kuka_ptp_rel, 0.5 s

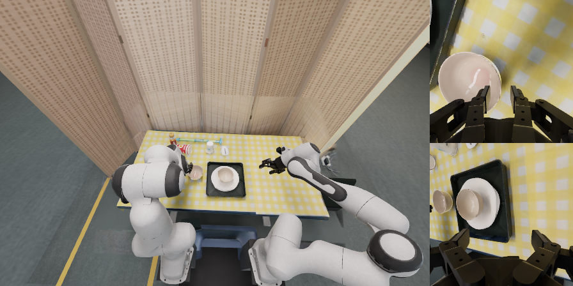R joints 64 -58 -81 -146 -31 126 -26, 423 -271 222, 7 53 -84, -12 -83 -54, 85. L joints 10 7 -9 -149 -22 159 128, 453 250 91, 8 -15 -98, -47 87 -18, 29. Camera -119 53 1151, 63 0 -78, 3 -100 2

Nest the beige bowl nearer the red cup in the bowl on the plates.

L: PTP_REL {A1 0.17, A2 3.32, A3 -0.61, A4 0.49, A5 -1.31, A6 2.86, A7 1.28}
